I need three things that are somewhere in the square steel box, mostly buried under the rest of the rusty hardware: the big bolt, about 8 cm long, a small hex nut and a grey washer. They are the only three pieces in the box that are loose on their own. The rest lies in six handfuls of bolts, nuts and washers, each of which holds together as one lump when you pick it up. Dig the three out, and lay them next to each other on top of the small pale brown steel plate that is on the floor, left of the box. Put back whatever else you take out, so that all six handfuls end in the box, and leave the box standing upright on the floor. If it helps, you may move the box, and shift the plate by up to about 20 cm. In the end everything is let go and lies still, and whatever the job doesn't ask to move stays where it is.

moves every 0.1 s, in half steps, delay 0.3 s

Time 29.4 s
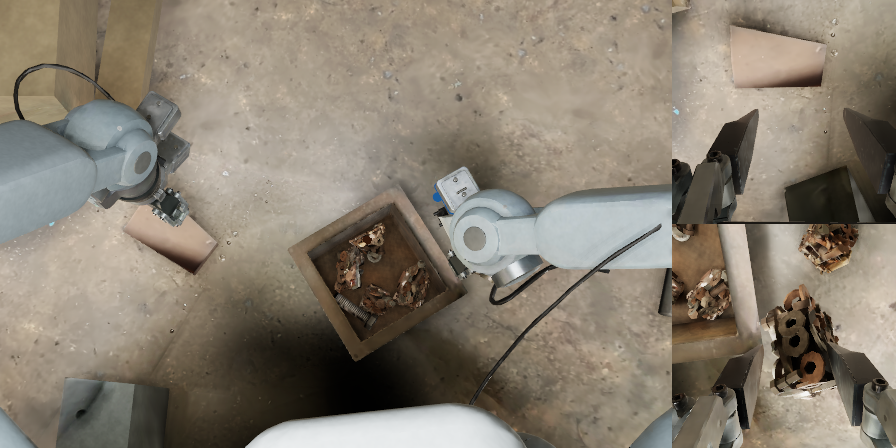C578 R550821309511599508587487547043e615693294 L438811324500600500585500448056e393669282

R546514504
R530532501e493496507
R522554502e483510517
R530554505
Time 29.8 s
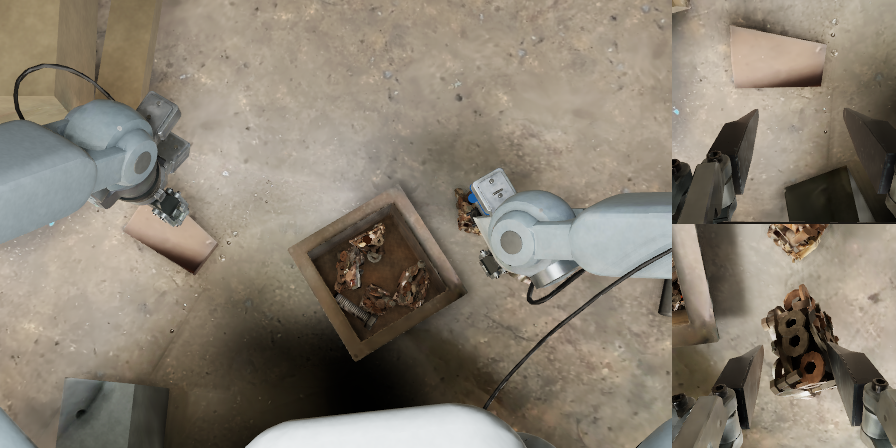C578 R561824310511599509587487548043e620690290 L438811324500600500585500448056e393669282

R518560504
R504564500
R502558500
R506536503
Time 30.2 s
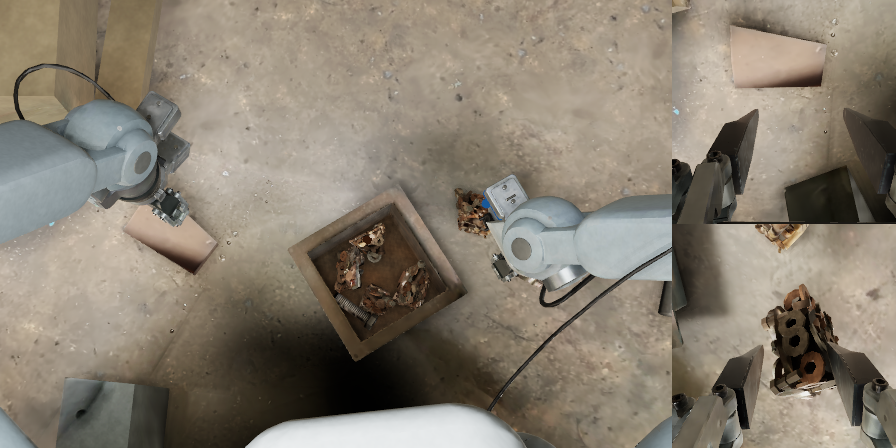C578 R566835310510599509587487548043e618693291 L438811324500600500585500448056e393669282

R504528504
R500528502
R500528502
R502524502
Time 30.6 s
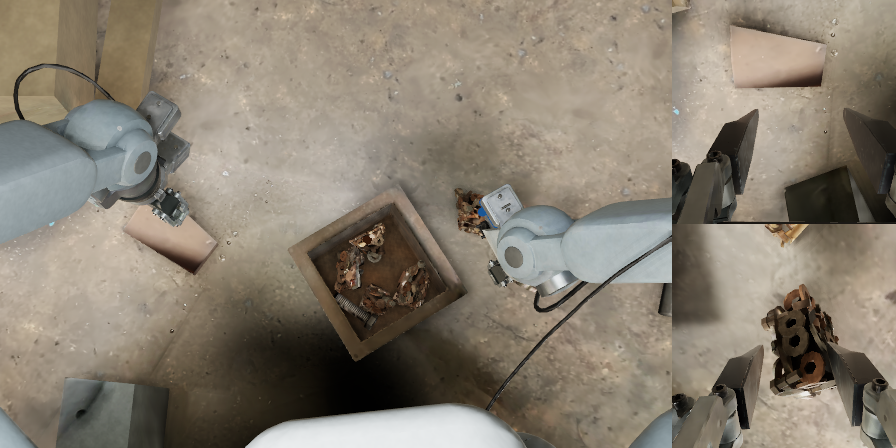C578 R566844310511599508587487548043e615698293 L438811324500600500585500448056e393669282

R502518504
R500516502
R500516502e485506509
R502518500e485506509
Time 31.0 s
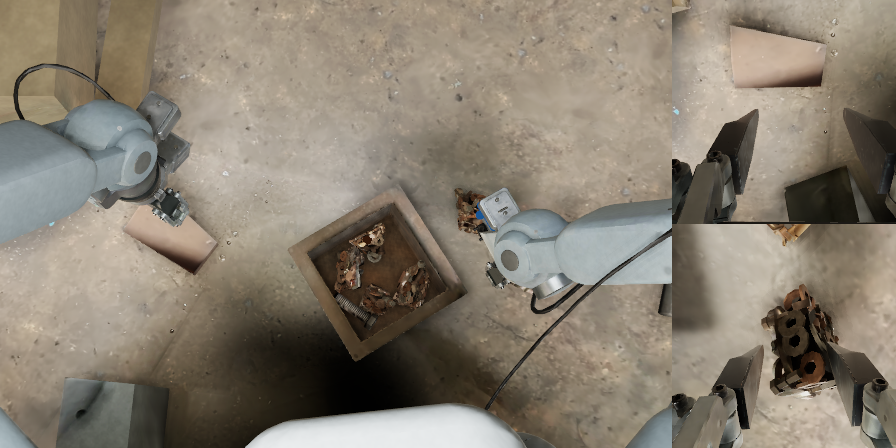C578 R566849310511599508587487548043e613701294 L438811324500600500585500448056e393669282

R504518498498500500460
R506516495498500498460
R500500500500500500460
R500500500
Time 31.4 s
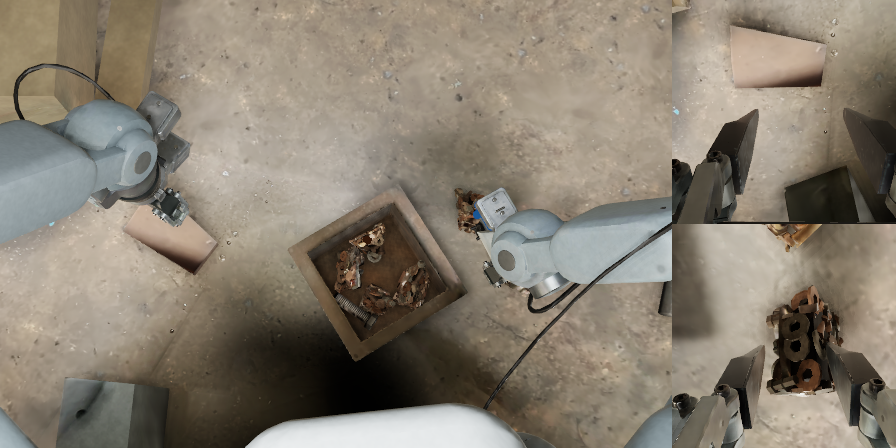C578 R565850311510599509587487547041e611702295 L438811324500600500585500448056e393669282

R502496500
R502494500
R500494502
R500496504
